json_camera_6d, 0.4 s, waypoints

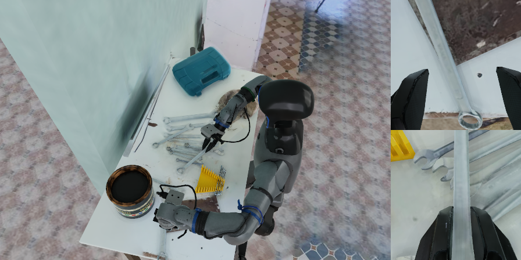R 42 78 1152, -51 82 27, -69 -57 44, 14. L -85 304 919, -5 44 90, 95 29 -10, 54. Camera 980, 0 -61 -79
{"right": {"position": [0.042, 0.078, 1.152], "rotation": [-0.512, -0.038, -0.858, -0.692, -0.573, 0.438], "gripper": 0.014}, "left": {"position": [-0.085, 0.304, 0.919], "rotation": [0.304, -0.848, 0.435, 0.952, 0.292, -0.096], "gripper": 0.054}}

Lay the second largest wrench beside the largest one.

{"right": {"position": [0.039, 0.051, 1.109], "rotation": [-0.487, -0.081, -0.869, -0.693, -0.570, 0.442], "gripper": 0.000}, "left": {"position": [-0.085, 0.304, 0.919], "rotation": [0.304, -0.848, 0.435, 0.952, 0.292, -0.096], "gripper": 0.054}}
